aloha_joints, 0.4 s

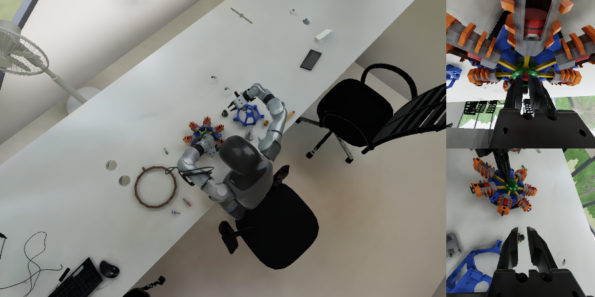R joints -65 -74 71 44 51 -44 67, 323 -217 150, 30 71 -64, 92 -5 38, 13. L joints -113 29 -118 -2 33 -4 -41, 311 -21 75, 46 -18 -87, 38 92 1, 9. Camera -76 196 1235, 23 -20 -95, -68 -74 -1
[-1.965, 0.503, -2.052, -0.041, 0.570, -0.063, -0.718, 0.12, -1.143, -1.297, 1.246, 0.763, 0.895, -0.770, 1.168, 0.16]

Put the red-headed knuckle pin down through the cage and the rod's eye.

[-1.957, 0.497, -2.055, -0.035, 0.577, -0.055, -0.715, 0.26, -1.143, -1.297, 1.246, 0.763, 0.895, -0.770, 1.168, 0.17]
